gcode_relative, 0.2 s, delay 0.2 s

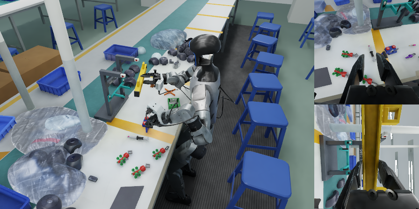R 324 24 259, 91 42 4, -4 -1 100, 32. L 213 267 191, 79 -19 -59, -24 -97 0, 24. Camera -34 966 893, 22 -75 -63, -96 -28 0

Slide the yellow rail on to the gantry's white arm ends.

T1 G91 G1 X5.6 Y10.5 Z6.5 A-0.2 B0.0 C-1.0 S0.0
T2 G91 G1 X0.0 Y0.0 Z0.0 A0.0 B0.0 C0.0 S24.0
